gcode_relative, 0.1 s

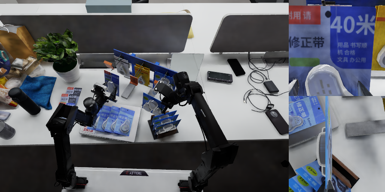R 346 -135 227, 23 46 -86, 87 -49 -3, 2. L 506 158 135, 91 -42 5, -42 -91 1, 69. Camera -103 -48 987, 54 0 -84, 3 -100 1

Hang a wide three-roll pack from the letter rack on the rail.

T1 G91 G1 X0.0 Y0.0 Z0.0 A0.0 B-0.2 C0.1 S0.0
T2 G91 G1 X-0.1 Y0.1 Z1.3 A0.0 B0.0 C0.0 S27.6
